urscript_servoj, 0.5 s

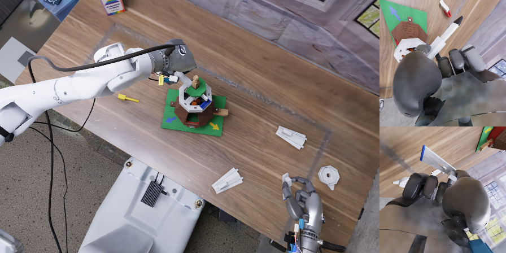R joints -78 -18 35 -109 -13 2 38, 475 -416 146, 41 69 -59, -80 59 14, 11, tips -32 -156 233, -32 -175 235, -13 -152 139, 9 -147 136, 26 -157 126. L joints 7 35 50 -113 51 16 -67, 593 49 247, 7 14 -99, 97 -25 3, 13, tips -32 148 234, -33 169 234, -12 143 142, 9 141 144, 23 151 131. Camera 318 -134 956, 20 11 -97, 48 -88 0
servoj([-1.3527, -0.3150, 0.6056, -1.9016, -0.2226, 0.0419, 0.6702]) # right
rq_move(225) # right
set_thumb([-0.032, -0.156, 0.233]) # right
set_index([-0.032, -0.175, 0.235]) # right
set_middle([-0.013, -0.152, 0.139]) # right
set_ring([0.009, -0.147, 0.136]) # right
set_little([0.026, -0.157, 0.126]) # right
servoj([0.1150, 0.6166, 0.8789, -1.9673, 0.8905, 0.2771, -1.1643]) # left
rq_move(220) # left
set_thumb([-0.032, 0.148, 0.234]) # left
set_index([-0.033, 0.169, 0.234]) # left
set_middle([-0.012, 0.143, 0.142]) # left
set_ring([0.009, 0.141, 0.144]) # left
set_little([0.023, 0.151, 0.131]) # left

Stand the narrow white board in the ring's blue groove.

servoj([-1.3125, -0.2018, 0.5437, -1.9040, -0.0956, 0.1004, 0.6608]) # right
rq_move(255) # right
rq_move(255) # left
set_thumb([-0.032, 0.147, 0.234]) # left
set_middle([-0.012, 0.144, 0.142]) # left
